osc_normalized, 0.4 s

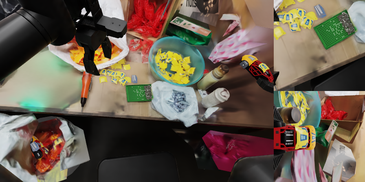R 410 -461 253, 82 39 -42, 44 -90 1, 54. L 475 228 219, -9 -18 -98, -89 46 0, 84. Camera 146 199 704, 41 -18 -90, -8 -98 16

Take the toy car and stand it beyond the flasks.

[-0.019, -0.272, -0.462, 0.007, 0.006, -0.114, 0.21, -0.001, 0.003, -0.002, 0.000, 0.000, 0.000, -0.58]
